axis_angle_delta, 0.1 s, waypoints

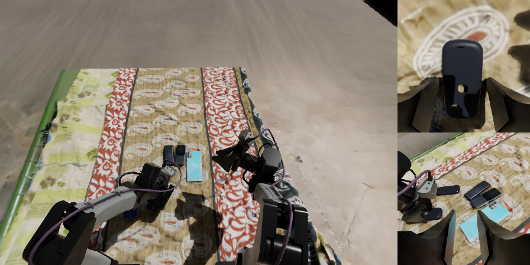R 356 -148 213, 51 86 1, 84 -49 -22, 29. L 273 89 18, 40 -27 -87, -57 -82 -1, 67. Camera -59 -61 881, 62 -2 -79, -2 -100 1

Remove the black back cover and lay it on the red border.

right position: 0.0 0.0 -0.1; rotation: 0.24 0.97 0.00 0.7; gripper: 2.9
left position: 0.9 0.2 4.9; rotation: -0.77 0.33 -0.54 2.4; gripper: 6.8
